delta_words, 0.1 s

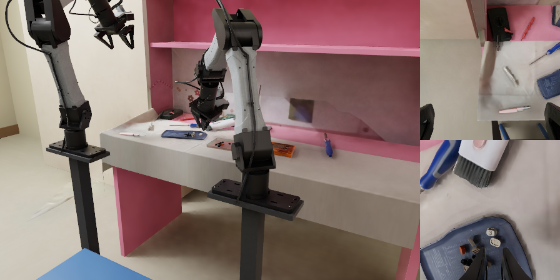R -25 332 1163, -13 88 46, 74 40 -54, 15. L -326 59 1281, 27 86 43, 86 -2 -50, 98. Camera 373, 0 31 95, 100 0 0

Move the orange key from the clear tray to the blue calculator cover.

R right 26 up 51 near 30 tipnear 8 cw 9 tipleft 1 close 1 L right 0
